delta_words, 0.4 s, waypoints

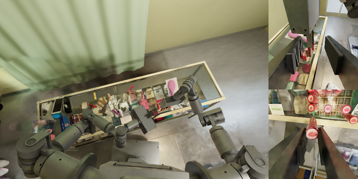R 262 1109 312, -20 97 -12, 93 23 30, 15. L 171 983 243, 77 45 46, 51 0 -86, 32. Camera 1272, 2 92 38, 100 -2 0

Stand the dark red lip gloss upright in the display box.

R right 33 down 53 away 15 tipaway 7 cw 2 tipright 12 close 15 L right 0 tipaway 0
